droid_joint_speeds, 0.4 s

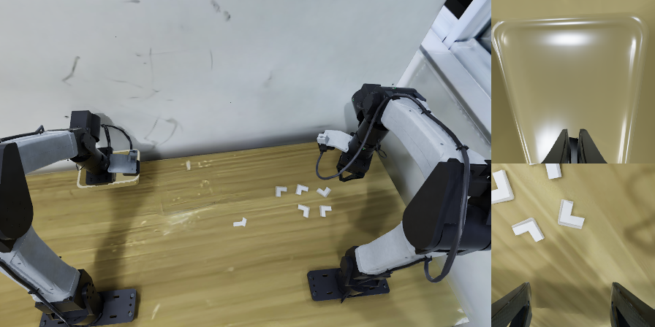R joints -7 89 73 -75 0 -64, 260 -341 139, -2 0 -100, 84 -54 -2, 55. L joints 1 103 60 -32 -1 88, 358 320 24, 24 2 -97, -97 -6 -24, 8. Camera -79 3 729, 54 -11 -84, -10 -99 6

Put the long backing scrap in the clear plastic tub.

[0.00, 0.00, 0.00, 0.00, 0.00, 0.00, 0.43, 0.00, 0.01, 0.01, 0.00, 0.00, 0.00, 0.96]
